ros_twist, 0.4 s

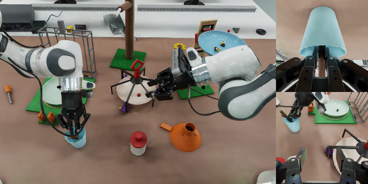R 312 -64 219, 14 80 -58, 99 -16 1, 52. L 193 227 83, -68 -1 -73, 1 -100 0, 12. Camera -134 6 728, 65 -4 -76, -2 -100 3

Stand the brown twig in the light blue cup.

right_twist: {linear: {x: 0.000, y: 0.000, z: 0.000}, angular: {x: 0.00, y: 0.00, z: 0.00}}
right_gripper: {position: 0.052}
left_twist: {linear: {x: 0.000, y: 0.001, z: 0.000}, angular: {x: 0.01, y: 0.01, z: 0.00}}
left_gripper: {position: 0.023}
